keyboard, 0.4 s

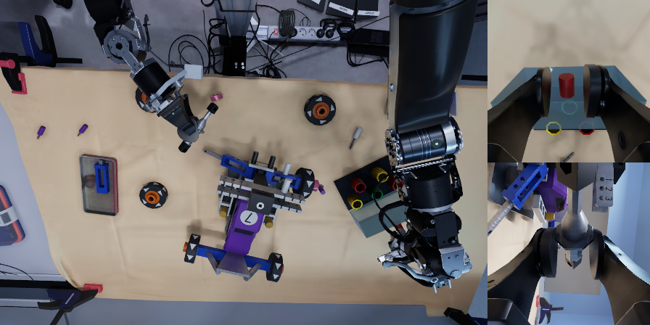R -112 529 -127, 61 -1 -79, 5 -100 6, 30. L 368 555 -379, 24 87 -43, -87 0 -50, 29. Camera 679, -2 94 -34, 100 2 0

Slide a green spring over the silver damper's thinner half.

R> x30 L> a39 r9 w48 k2 e1 z13
